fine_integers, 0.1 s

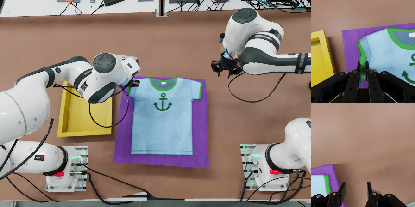R 378 -292 224, -4 -13 -99, -28 -95 14, 43. L 342 171 209, 24 -6 -97, -18 -98 1, 12. Camera -42 23 1043, 32 2 -95, -1 -100 -3
37831,-29196,22413,29697,-4368,-337,4258,34228,17131,20901,30702,-2745,3796,1163

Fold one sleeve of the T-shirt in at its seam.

37831,-29197,22413,29686,-4366,-344,4198,35000,14786,20279,32731,-2762,4130,21
